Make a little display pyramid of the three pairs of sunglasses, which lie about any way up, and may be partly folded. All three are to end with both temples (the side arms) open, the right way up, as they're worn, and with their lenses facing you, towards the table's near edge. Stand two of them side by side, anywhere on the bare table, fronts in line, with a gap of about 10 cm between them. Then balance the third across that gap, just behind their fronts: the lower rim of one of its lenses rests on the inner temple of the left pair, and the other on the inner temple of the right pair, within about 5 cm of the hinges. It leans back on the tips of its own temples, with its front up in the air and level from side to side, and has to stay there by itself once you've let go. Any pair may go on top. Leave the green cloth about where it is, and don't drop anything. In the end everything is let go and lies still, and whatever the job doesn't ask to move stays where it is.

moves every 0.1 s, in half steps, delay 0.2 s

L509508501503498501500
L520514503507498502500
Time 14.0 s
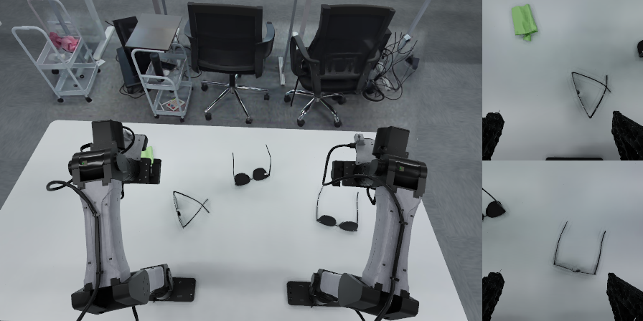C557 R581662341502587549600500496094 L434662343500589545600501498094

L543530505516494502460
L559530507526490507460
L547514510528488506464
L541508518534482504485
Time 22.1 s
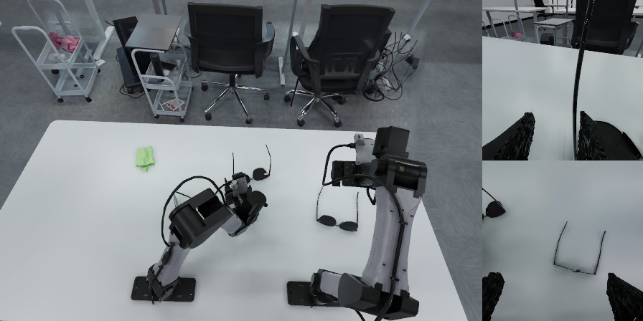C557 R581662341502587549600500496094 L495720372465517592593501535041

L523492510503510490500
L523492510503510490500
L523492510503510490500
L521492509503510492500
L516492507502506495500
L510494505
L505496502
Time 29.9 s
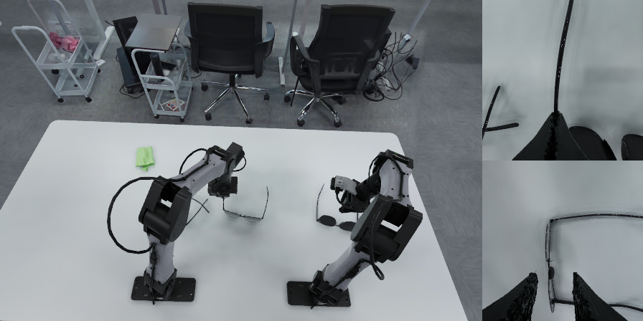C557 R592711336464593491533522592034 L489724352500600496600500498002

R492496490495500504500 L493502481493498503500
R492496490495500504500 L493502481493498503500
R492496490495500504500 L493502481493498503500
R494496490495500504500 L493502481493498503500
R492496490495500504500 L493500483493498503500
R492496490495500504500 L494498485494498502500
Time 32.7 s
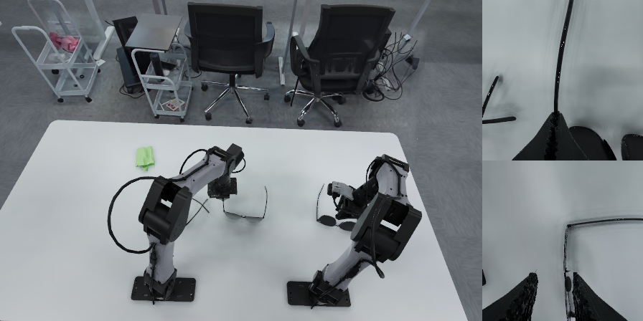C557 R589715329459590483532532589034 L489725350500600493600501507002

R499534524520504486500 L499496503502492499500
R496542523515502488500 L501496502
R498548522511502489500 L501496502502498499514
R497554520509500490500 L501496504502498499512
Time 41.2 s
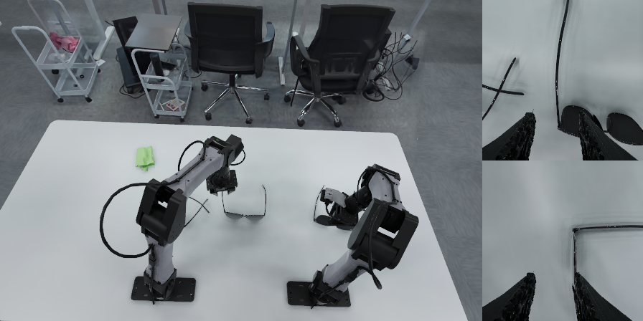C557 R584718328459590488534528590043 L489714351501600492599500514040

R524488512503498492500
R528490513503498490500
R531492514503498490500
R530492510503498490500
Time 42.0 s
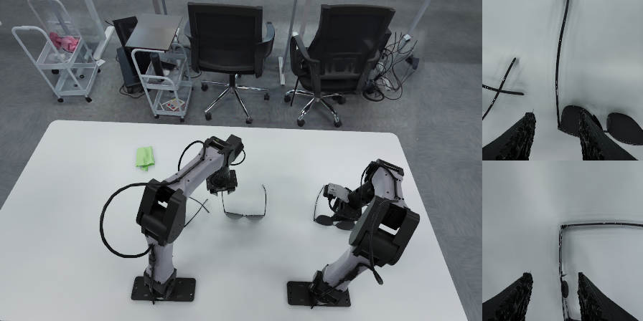C557 R586717331460591489533526591043 L489714351501600492599500514040

R520494503501500491500
R520494503501500491500
R520494503501500491500
R520494503501500491500
R518496502501500491500
R511498500500498494500
R506500500
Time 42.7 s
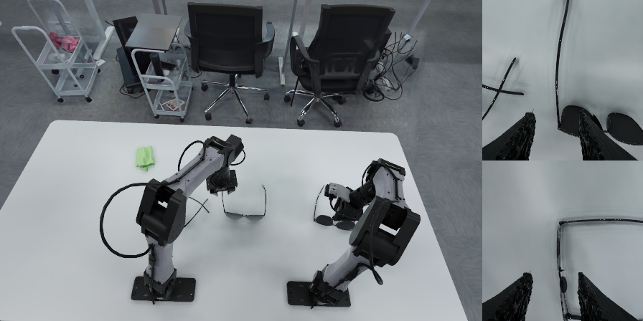C557 R588716331461592489534525591043 L489714351501600492599500514040

R504500500
hold
hold
hold
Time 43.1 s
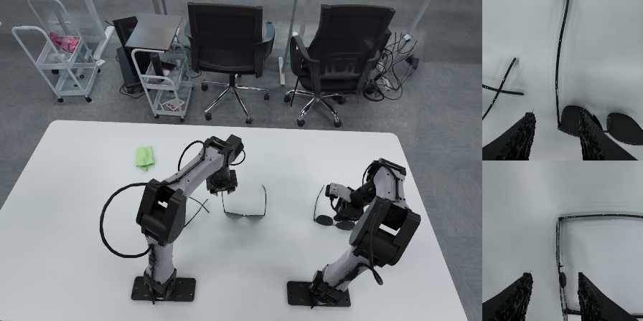C557 R589716331463592489534525591043 L489714351501600492599500514040

R498506505504500499500
R494510511506498500500
R483520511509498501500
R476530509510496503500
R473538508510498503500
R473536515511498500500
R479526519513500499500
R481522518511500500500
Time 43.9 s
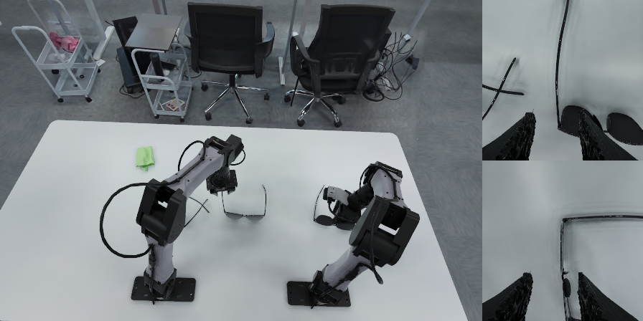C557 R587721329463592487533526591043 L489714351501600492599500514040

R482520515511502502500
R482520514510502503500
R481520512510504503500
R481518512507504502500
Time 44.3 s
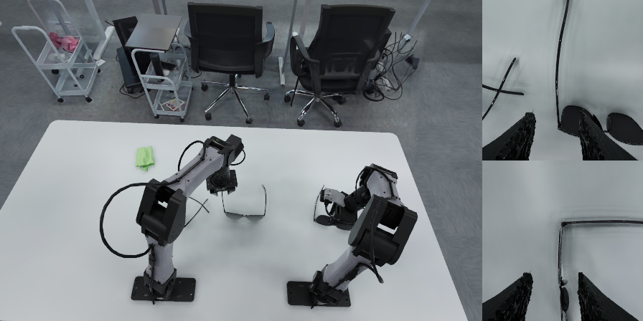C557 R586723329463592487532526591043 L489714351501600492599500514040

R478518509505504502500
R480514510507502502500
R482512509507502502500
R485508512507504502500
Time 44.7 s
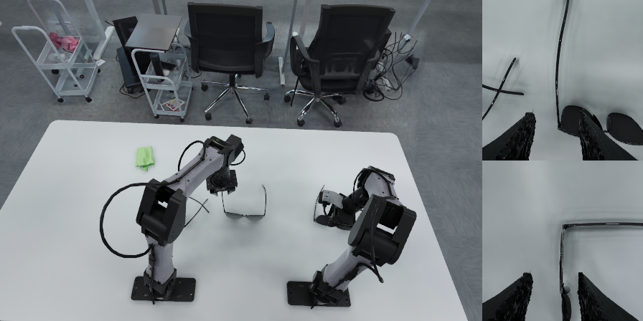C557 R585725329463592486532526591043 L489714351501600492599500514040

R485506512507504502500
R487506511507504502500
R487506511507502502500
R487506511507502502500
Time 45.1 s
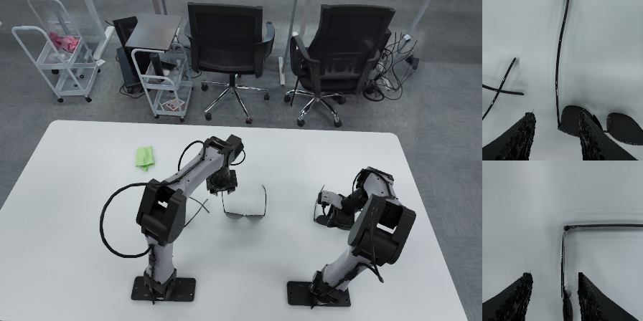C557 R585726328463592486532526591043 L489714351501600492599500514040

R487506511508502503500
R487506511508502503500
R487506511507502502500
R487506511507502502500
R487506511508502503500
R487506511508502503500
R487506511507502502500
R487506511507502502500
R487506511507502502500
R487506511508502503500
R487506511507502502500
R487504511507502502500
R489502511507502502500
R488502509507502502500
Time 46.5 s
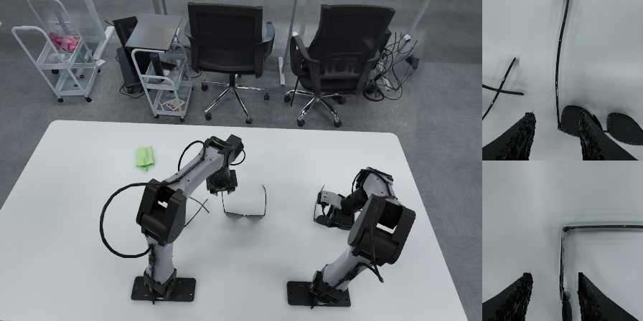C557 R584726329463592487532526591043 L489714351501600492599500514040

R490502508507502502500
R490502508505502502500
R491500510507502502500
R491500510507502502500
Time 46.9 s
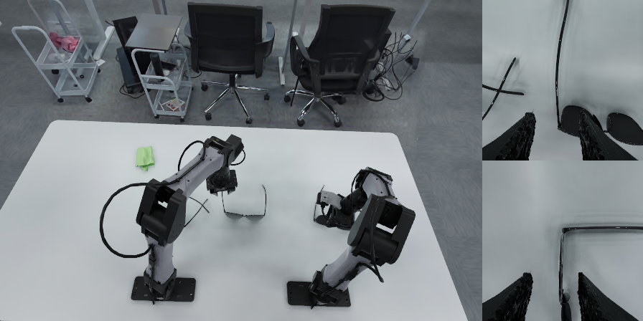C557 R584726329463592487532526591043 L489714351501600492599500514040

R491500510507502502500
R491500510507502502494
R491500510505502502494
R490500508505502502488
R494498507505502502488
R495498504504502500488
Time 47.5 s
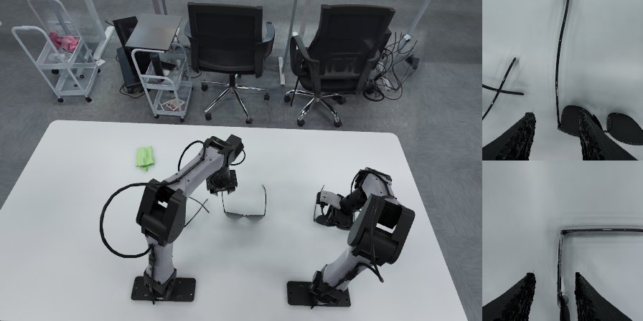C557 R584727329463592488532525591036 L489714351501600492599500514040

R497498503504502500488
R497496503503502501488
R497496503504502500489
R497496503504502500491
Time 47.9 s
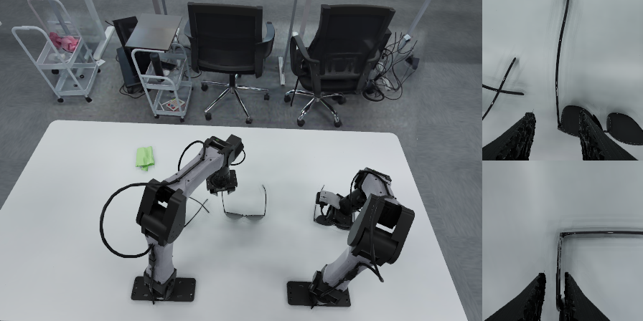C557 R583727330462592488532525591017 L489714351501600492599500514040

R499496503504502499493
R499494503502502499495
R499494503
R499494503
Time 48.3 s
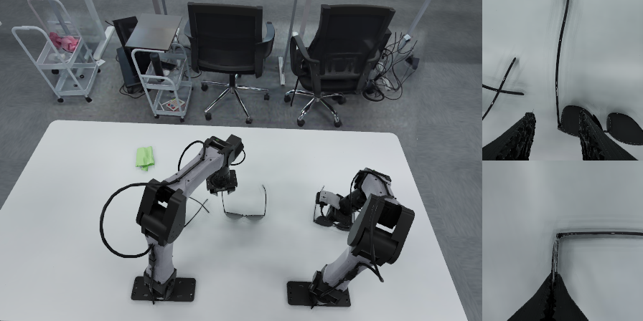C557 R583727330462592488532525591002 L489714351501600492599500514040

R499494503
R499494503502502499504
R499494503
R499488503 L503500503503498497500
R499480503 L507502508504496494500
